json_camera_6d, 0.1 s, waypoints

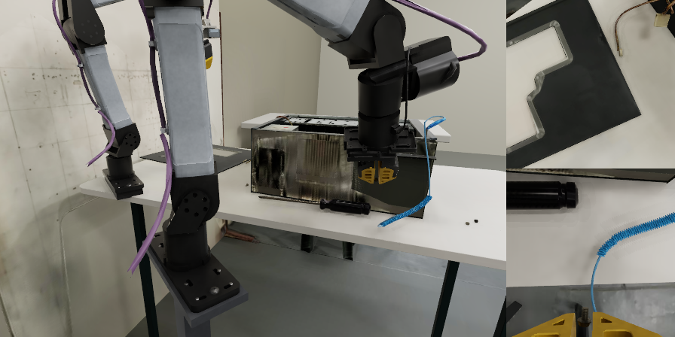R 216 13 511, 24 74 63, 94 -1 -35, 5. L -162 -318 893, 39 76 52, 55 26 -79, 93. Camera 289, 0 -95 -30
{"right": {"position": [0.216, 0.013, 0.511], "rotation": [0.253, -0.677, 0.691, 0.937, -0.006, -0.349], "gripper": 0.005}, "left": {"position": [-0.162, -0.318, 0.893], "rotation": [0.737, -0.595, 0.320, 0.553, 0.260, -0.791], "gripper": 0.093}}

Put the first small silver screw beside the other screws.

{"right": {"position": [0.321, 0.038, 0.492], "rotation": [0.349, -0.743, 0.571, 0.900, 0.096, -0.425], "gripper": 0.000}, "left": {"position": [-0.162, -0.318, 0.893], "rotation": [0.737, -0.596, 0.319, 0.553, 0.260, -0.792], "gripper": 0.093}}
